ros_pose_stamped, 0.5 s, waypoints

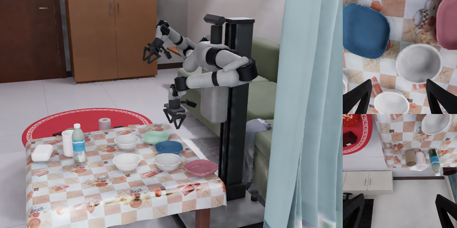R 282 -250 428, 58 2 -81, 0 100 3, 89. L 279 175 204, -3 -9 -100, -11 99 -8, 68. Camera 881 1759 873, -33 -88 -34, -94 35 0
right_pose: {position: {x: 0.2823, y: -0.2495, z: 0.4280}, orientation: {x: 0.006, y: 0.952, z: 0.012, w: 0.307}}
right_gripper: {position: 0.0894}
left_pose: {position: {x: 0.2791, y: 0.1749, z: 0.2044}, orientation: {x: 0.055, y: -0.997, z: 0.043, w: 0.018}}
left_gripper: {position: 0.0676}

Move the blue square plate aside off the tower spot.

left_pose: {position: {x: 0.2504, y: 0.1613, z: 0.1584}, orientation: {x: 0.103, y: -0.989, z: 0.097, w: 0.034}}
left_gripper: {position: 0.0535}
